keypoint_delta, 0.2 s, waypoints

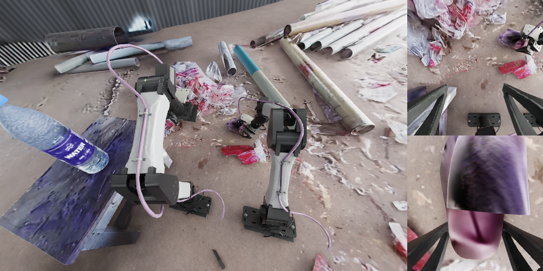R 187 685 522, -34 92 20, 58 3 82, 80. L -130 403 412, 10 89 44, 97 1 -24, 90. Camera 707, -10 80 60, 99 12 0

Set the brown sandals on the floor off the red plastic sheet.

R503504504507500518491496493 L500500500
